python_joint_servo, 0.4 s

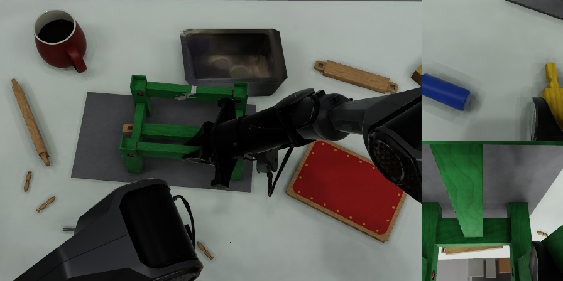R joints 31 143 -77 89 34 45, 335 60 89, 4 70 -71, -100 6 0, 14. L joints -64 148 -42 -78 -45 -10, 232 146 16, 64 25 -72, 34 -94 -2, 25. Camera -23 23 955, 40 1 -92, 2 -100 0
right.servo_j([0.533, 2.491, -1.342, 1.559, 0.591, 0.787])
right.gripper.move(0.014)
left.servo_j([-1.121, 2.575, -0.739, -1.370, -0.786, -0.180])
left.gripper.move(0.025)

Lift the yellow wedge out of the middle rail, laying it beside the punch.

right.servo_j([0.529, 2.494, -1.342, 1.549, 0.591, 0.795])
right.gripper.move(0.000)
left.servo_j([-1.126, 2.485, -0.697, -1.408, -0.774, -0.137])
left.gripper.move(0.026)
